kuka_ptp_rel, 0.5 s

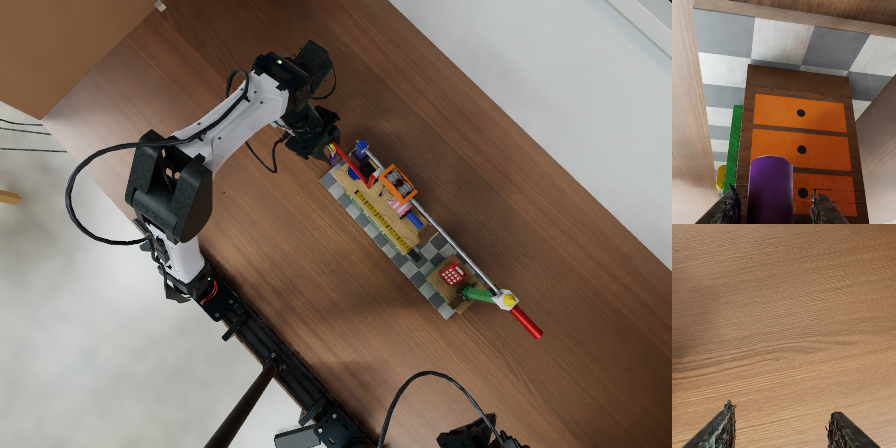R joints -15 38 42 -42 0 0, 237 -307 227, 76 -19 -63, -24 -97 0, 35. L joints 10 115 89 -65 34 -86, 383 229 108, 8 -55 -83, 99 14 0, 27. Camera 236 56 911, 7 8 -99, 72 -69 -1

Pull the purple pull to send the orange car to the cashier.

R: GRIP(34.5)
L: PTP_REL {A1 -0.50, A2 0.13, A3 0.16, A4 0.99, A5 -0.11, A6 -0.63}
L: GRIP(27.0)
